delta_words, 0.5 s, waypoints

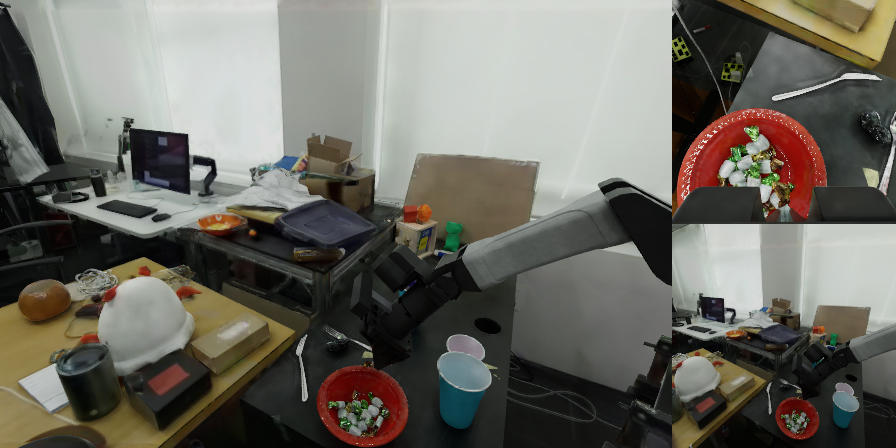R 91 478 494, -57 81 14, 13 -7 99, 6. Camera 593, 0 36 93, 100 -1 0

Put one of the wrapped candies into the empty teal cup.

R right 147 up 64 near 24 tipnear 9 cw 27 tipright 11 close 4
